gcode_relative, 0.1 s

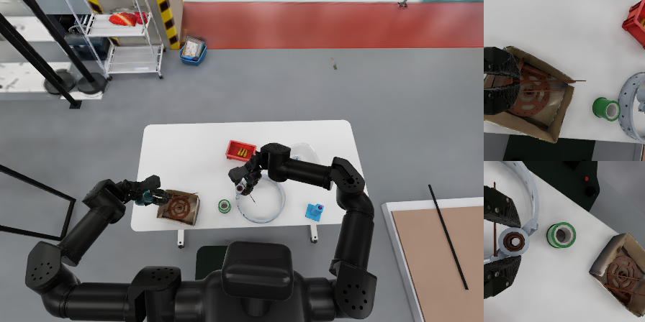R 420 27 107, -20 35 -91, 87 50 0, 42. L 378 362 110, 10 -45 -89, -97 -25 2, 8. Camera 69 41 1227, 41 -2 -91, -2 -100 2

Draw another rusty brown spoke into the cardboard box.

T1 G91 G1 X-1.2 Y-0.5 Z-0.7 A0.1 B0.0 C1.3 S0.0
T2 G91 G1 X-9.5 Y5.0 Z0.5 A-0.1 B-0.6 C1.7 S0.0
